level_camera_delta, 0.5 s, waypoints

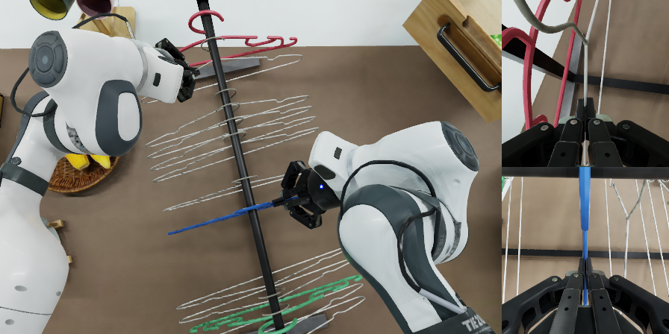R 56 650 34, -57 80 -16, -26 0 97, 5. L -131 667 321, 37 86 36, 37 22 -90, 3. Camera 874, 0 99 16, 100 0 0

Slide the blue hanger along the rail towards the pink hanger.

R498498499500500500495 L499500500500500500497
